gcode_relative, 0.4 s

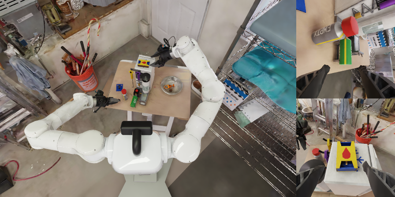R 573 -56 319, 13 75 -65, 99 -16 1, 64. L 373 183 105, 25 -84 -49, -13 -53 84, 55. Camera -152 -43 1199, 45 0 -89, 2 -100 0

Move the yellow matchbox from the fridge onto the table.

T1 G91 G1 X2.2 Y1.1 Z-0.4 A0.0 B0.1 C0.8 S63.9
T2 G91 G1 X0.0 Y0.0 Z0.0 A0.0 B0.0 C0.0 S56.0
